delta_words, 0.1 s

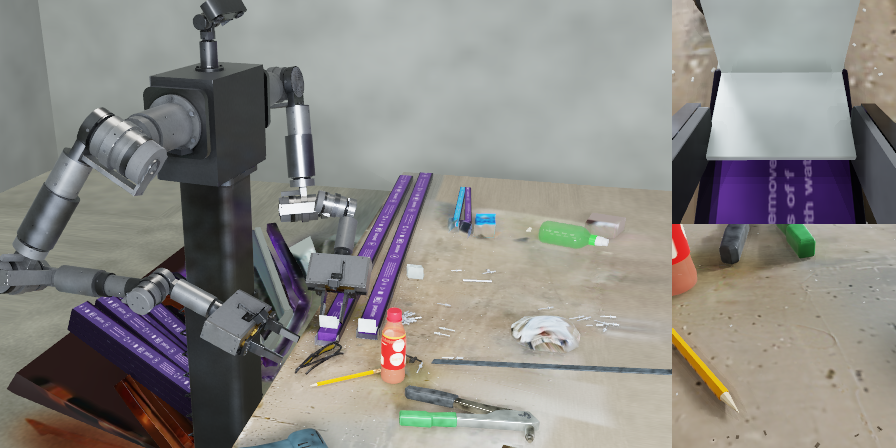R -105 775 1384, 88 36 -31, -34 2 -94, 80. L -11 836 1642, -16 67 -73, -97 1 22, 41. Camera 882, 0 34 94, 100 0 0

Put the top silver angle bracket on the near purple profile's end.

R right 2 away 1 L right 1 down 3 tipaway 0 close 7
